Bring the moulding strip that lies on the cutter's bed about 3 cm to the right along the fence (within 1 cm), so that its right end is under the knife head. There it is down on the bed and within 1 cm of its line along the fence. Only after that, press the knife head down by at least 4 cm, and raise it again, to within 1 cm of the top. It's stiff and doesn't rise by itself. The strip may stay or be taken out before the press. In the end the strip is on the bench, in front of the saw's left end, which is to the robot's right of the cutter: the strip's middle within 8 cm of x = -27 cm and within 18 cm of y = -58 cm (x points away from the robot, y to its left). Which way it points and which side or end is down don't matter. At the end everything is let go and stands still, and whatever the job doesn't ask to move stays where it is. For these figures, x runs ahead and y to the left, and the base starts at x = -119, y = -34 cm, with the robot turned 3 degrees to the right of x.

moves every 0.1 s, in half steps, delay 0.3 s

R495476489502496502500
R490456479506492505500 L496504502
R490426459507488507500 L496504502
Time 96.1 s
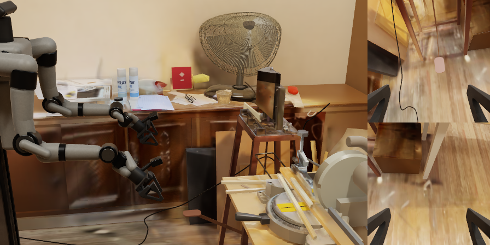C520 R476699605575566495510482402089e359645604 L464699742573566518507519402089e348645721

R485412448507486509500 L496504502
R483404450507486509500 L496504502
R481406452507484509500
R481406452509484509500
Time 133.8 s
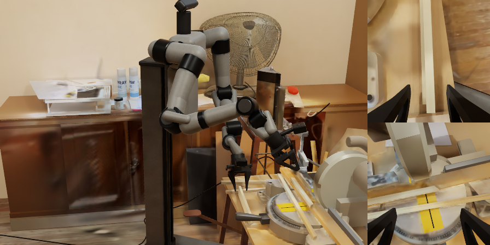C520 R592656586568573494492500400065e486631623 L553707632506582443400506497043e543639737

R504474547500480500477 L504454537
R505476551500480500500 L505454551
R506470555500478500500 L506454561
R504480537502486499500 L506474542
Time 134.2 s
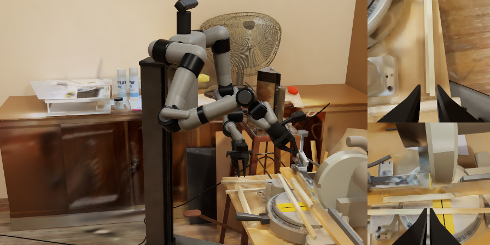C520 R594650596569572505506501400001e485628620 L553693634506581442400505496019e545638742

R503478533500486500500 L508474542e498500537
R505474545502482499500e497472480 L506464553e497498546
R506468555502476499500e500466477 L505454558
R506476530497486499500 L499480545
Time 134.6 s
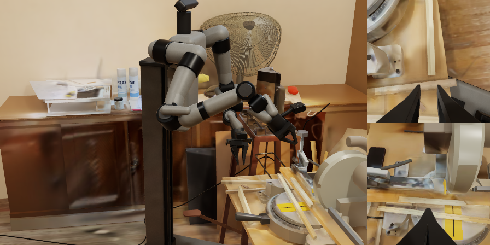C520 R595646604568572513518500402000e484625617 L554684643506582443400505497019e547637750

R505478532497486499500 L501478546
R505476545500482500500 L501464552
R508466552499478498500 L504454560
R508472535499484498500 L502474544
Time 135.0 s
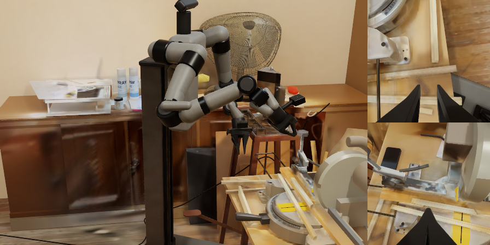C520 R596641612566572521529501404000e485620614 L555677652507582442400506496019e547636758

R506476536501484497500 L502474544504502499481
R505474545502482499500 L504464554504502501481
R506470555502478499500e510462480 L506452561502502499494
R504474537499484498500e505466484 L504474543
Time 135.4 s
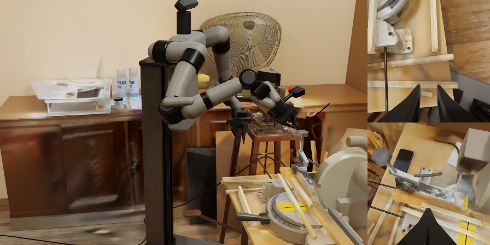C520 R597636620564571528540501408000e486617612 L554669661506582443400505497013e547633767

R505476528497486497500 L496478544505504502500
R505476540499484498500 L497466554505504502500e559400554
R506468553499478498500 L511450562504504499500
R505474534499486498500 L514470548505502496500
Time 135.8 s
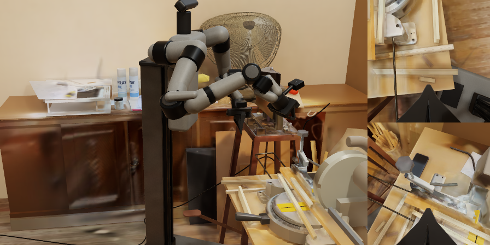C520 R598632629560571537551502414000e488611610 L555662670505582443400505498000e549627775

R505478532499486498500 L516472547504500494500
R505480545499482498500e513466489 L501464552503502501500
R506472553499478498500e518462490 L517454568506502498500
R505476528497488497500 L520466546504502494500e491364524
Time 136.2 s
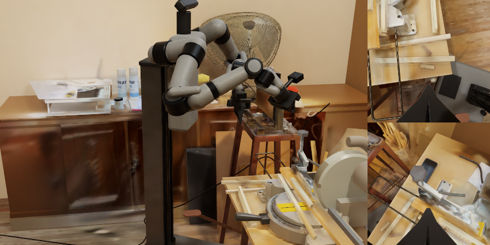C520 R599627637556570544560501420000e491608608 L555655679503583444400504500000e559605785

R506478530497492499500 L512468547
R506480547498492501500 L507460551503502501500
R507472557496490501500 L512452566506502500500
R509476537497494499500e525474498 L513464542
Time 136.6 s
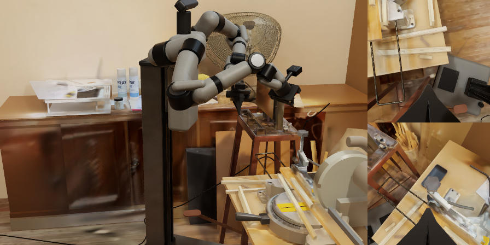C520 R600623646551570549569500428000e494602607 L555648689501583445400504503000e558576792

R509476537497494499500e525474500 L511464538
R506478547496492501500 L500458549500502500500e404424523
R508476552494492502500 L511450564503502497500
R509478537497496497500 L520462540502500495500
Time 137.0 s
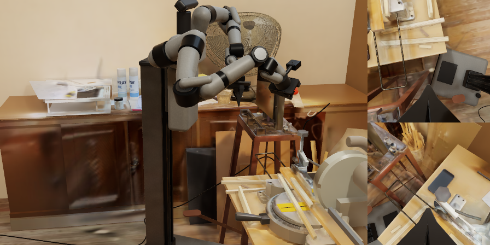C520 R600620655547571552573501432000e500600608 L555641699499585447400502505000e546557797

R511480537497496499500 L516466539
R506484547496494501500e535476509 L502462550501504502500
R508476561496492499500e543468513 L515450562
R507478538497494499500 L512466540
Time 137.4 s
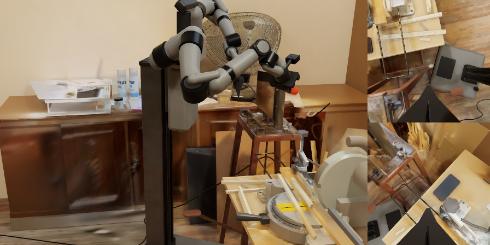C520 R601616664544573552577500436000e506597609 L555634708497586448400501507000e527547801

R507482538498494501500 L509470539501500497500
R504486549497494503500 L511464549503504501500
R505480564496490501500 L519456561502502499500
R506480542497494499500e527470512 L517470543
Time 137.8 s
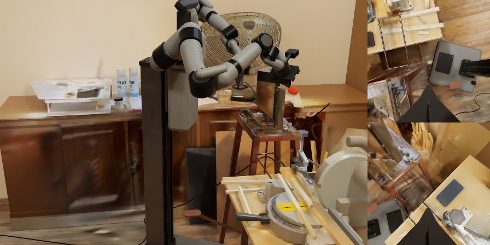C520 R602613673541575552579499439000e513593611 L556627718496586449400501509000e508546805

R507484538497496499500e525466512 L520472544501502497500e455534505
R507484546496494501500 L520468552502510499500e460536506
R507478557496492501500 L534458562504512494500
R503482546498492501500 L521468537502510493500
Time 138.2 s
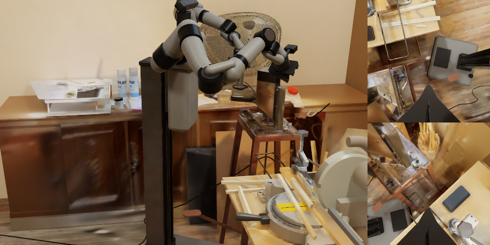C520 R602611684537576553583500444000e520590615 L557621728493587451401499512000e495550806

R504484543498494501500 L520476540501506497500
R504486549497494503500e532466525 L525472553502510499500
R504482562496492501500e536458532 L537466565503510497500
R503478546497492499500 L523478541502506499500
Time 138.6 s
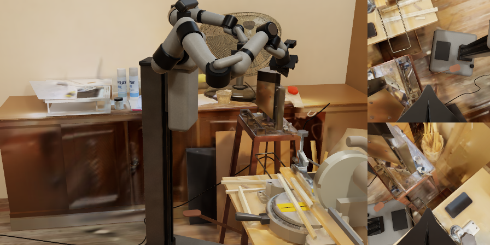C520 R604607693533578553585500447000e527586619 L561615737490588453402500520000e490554806

R504482543497494499500 L522480539502508499500
R504488554498492501500 L525474548502512499500
R501490565497490503500e533464539 L537470563504510499500
R499488547498492501500e517460526 L519484538503508501500
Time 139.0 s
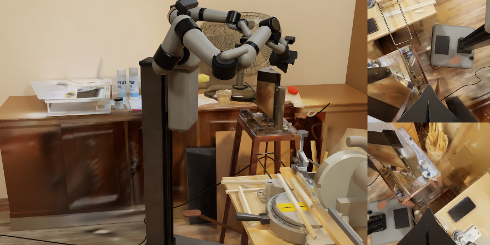C520 R604605702530579553587500451000e532580625 L567610747488589455404500527000e490554806

R505488539496498499500 L524488532503510501500
R503494546494500502500 L535484539503514501500
R501498557493498505500 L550478553503512501500
R494498544495496504500e516464533 L529488530501508502500
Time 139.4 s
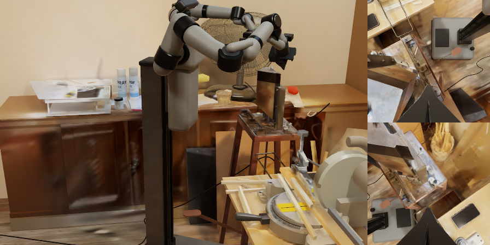C520 R604603712526581553589500455000e538575631 L572605757486590458406501534000e493551806

R497502539494500502500e513460531 L535496522501510502500
R503502539490504501500 L549496525501516502500
R504506547491504503500 L564496537503514501500
R492502545495498504500 L538500519503510501500
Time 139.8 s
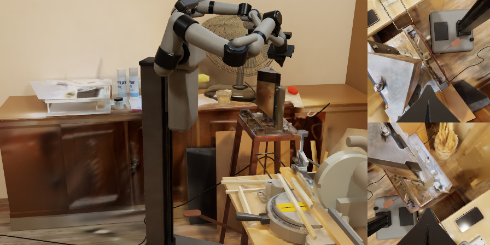C520 R604604721523584550590501457000e543572639 L580602765483591461409501542000e501547805

R493506541495500504500e506462536 L532506512501510502500
R496508537492502503500e506452540 L536506513501512502500
R504502535492502501500 L539506516501508502500
R499498539494500502500 L529506509501508502500
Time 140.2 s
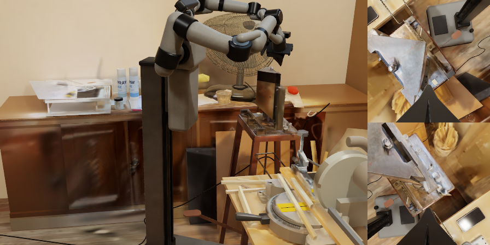C520 R604605729521586546589502455000e547569647 L590602771481591464413501550000e512543803

R496502527 L518504504501506502500
R498504518496500501500e495466523 L509510501
R497506516e493458522 L504514499
R501498515496502499500 L504514501
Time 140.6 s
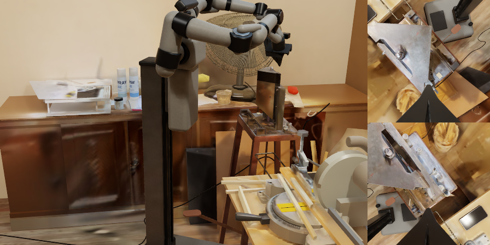C520 R604606735521589541588501453000e548563654 L596603774478592467416500555000e520541801

R501498516 L506514500
R500502517498500501500 L507516502
R498502518497500503500e498478524 L505516502
R498502511e495474521 L505514502
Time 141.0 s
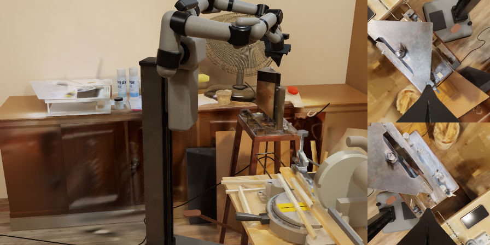C520 R604607738520590539588501452000e547558658 L597605774477591467417500556000e522542801

R498498511 L503508501
R496500506 L502504499
R497502503
hold
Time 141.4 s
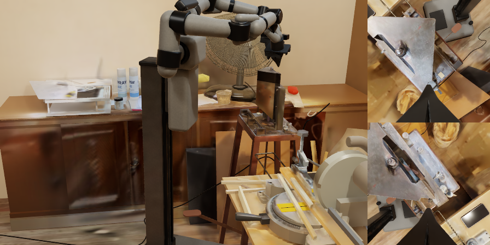C520 R604607740520591537588500452000e547555662 L598607774477591467417500556000e524542801

hold
R497508516 L497510491
R496514531 L492516482
R495522540500502500500 L490520476
R494522538 L492516477
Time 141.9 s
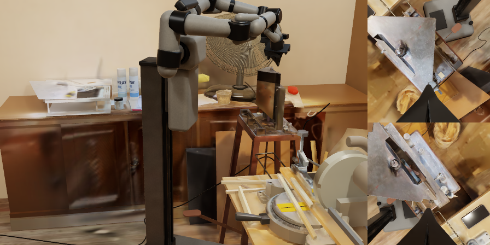C520 R604607741519591537588501452000e547555663 L598607774477591466417500556000e524542801

R496518525e500492523 L495510485
R499516515e497488516 L497512491499502498500
R501514508 L500512494
R498510507 L497510497
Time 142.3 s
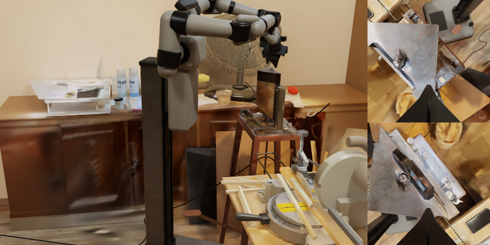C520 R603611748519591537587501451000e548556667 L596612771477591467417499556000e524542801

R499512503 L496510495
R501514502 L499514496
R502512499 L497512497
R501510497e496490501 L495510498
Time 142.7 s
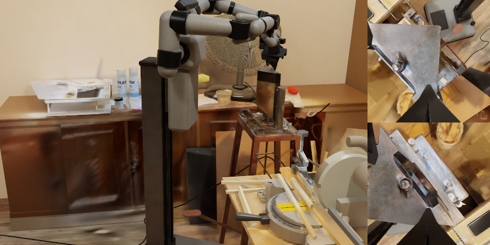C520 R602614749519591537587501451000e548555669 L597613770478592467417501556000e524542801

R501510496e494488500 L495510498
R498512494 L493512498
R498516494 L493514498
R498516494 L493514498
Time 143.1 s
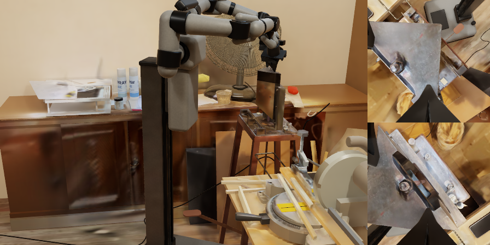C520 R602616750520591537587501451000e548556669 L597615770478592467417501556000e524542801

R497514492 L493512498
R497514492 L491512499
R497516492 L491512499
R498516494 L491512499
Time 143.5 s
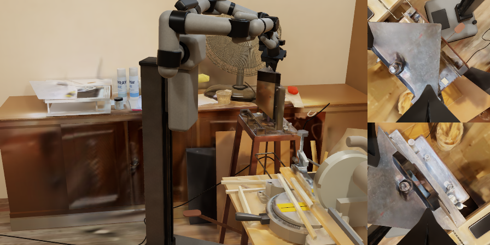C520 R602616750520590538587501451000e547554669 L596616770479592466418502557000e524543801

R498516494 L493512498
R496516495 L493512498
R497514492 L491512499
R497518491 L490516497
R495522491 L489522498
R495526491 L487526498
R494530487 L485532499
R491536486 L483536500
R490540484e497498497 L481540500502500506500
R490546484495500504500e496498501 L479546501503500508500
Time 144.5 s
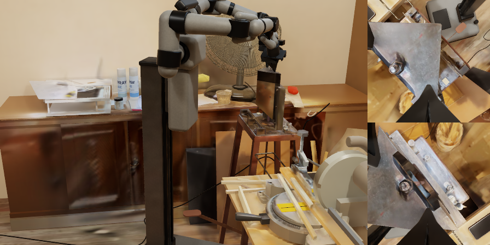C520 R602616750521590539587501451000e547554669 L596616770480592466418503556000e523543801

R490546484493500504500 L479548501503500508500
R491550486494500506500 L479550501501500510500
R491554486494500506500 L479554501501500510500
R491558486496500506500 L479558501503500509500
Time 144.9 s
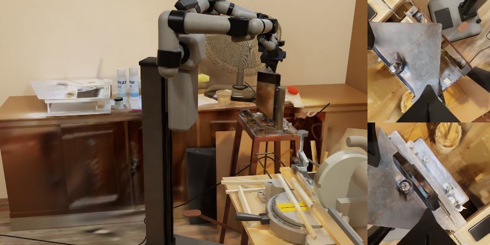C520 R602617750522589539587500451000e546553668 L596617770482592465417505556000e523543801

R489560487495500504500 L479560501503502509500
R489560487493500504500e503512503 L479562501504502511500
R489560487493498504500e502510506 L479560501504500511500
R491550486493498504500 L479550501503500509500
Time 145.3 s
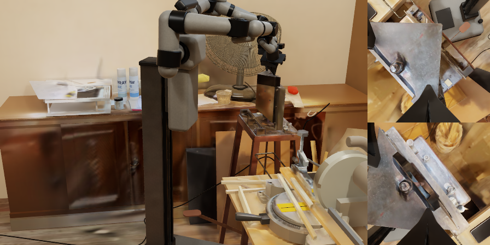C520 R602620750522589540587501451000e547554668 L597620770482592464417506556000e524543801

R491546486493500504500 L479546501503500509500
R489548487493500504500 L479548501503502509500
R489550487495500504500 L479552501503502509500
R489550487496498506500 L479552501503500509500
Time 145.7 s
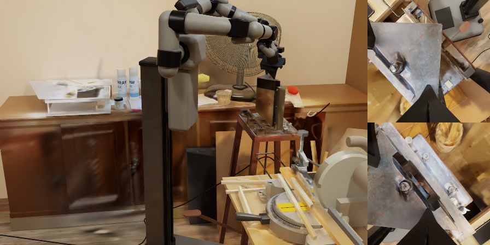C520 R602624750522589539587500451000e547555669 L597624770482592464417505556000e526544801

R489544487495498504500 L479546501503500509500
R491542486493500504500e500502506 L479544501503500509500
R489544487493500504500e498502507 L479544501503500509500
R488540485493498504500 L479540501503502509500
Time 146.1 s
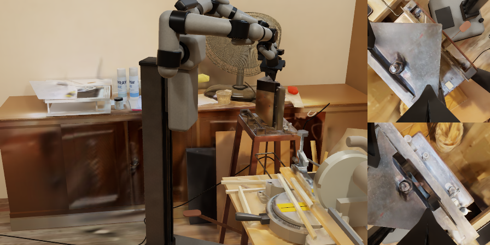C520 R602627750522589539587500451000e547556669 L597627770482592464417505556000e527544801

R489534487495498504500 L479536501503502509500
R489532487495498504500 L479534501503500509500
R488532485495500504500 L479534501505500509500
R488534485496500506500 L479534501505500509500
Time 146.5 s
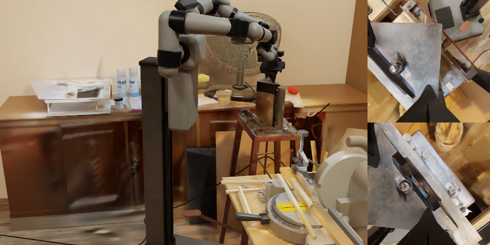C520 R602629750522589539587500450000e547555670 L597629770482592464417505556000e528545800

R488534485494498506500 L479534501503500509500
R489532487495500504500 L479534501503502509500
R489532487495500504500 L479532501503502509500
R489532487495498504500 L479532501503500509500
R489532487496498506500 L479532501503500509500
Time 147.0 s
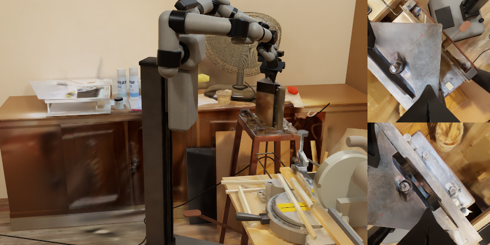C520 R602629750522589539587500451000e547555670 L597629770482592464417505556000e528545800

R489532487493498504500 L479534501503500509500
R494514494493500504500 L490514501503500509500
R498494501493500504500 L498494501503500509500
R498476488 L497480497504494507540
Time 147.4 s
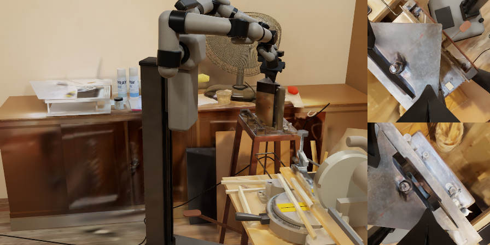C520 R602629750522589539587500451000e547555670 L597629770482592464417505556000e528545800

R498460475 L496464495505486502540
R500454456 L495462487504480499540
R503462434 L494468489505474496540
R503472434 L491482492506476498540
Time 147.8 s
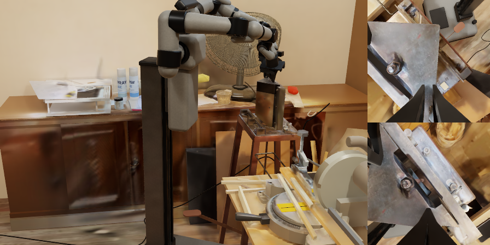C520 R601627749519591536587501451000e546554671 L596628770478592467416499554019e528544800

R503472435 L496480489503478497533
R502470432 L498480488505476496517
R503470429 L495482487503478497506
R504476427e476492443 L497482486503478497500
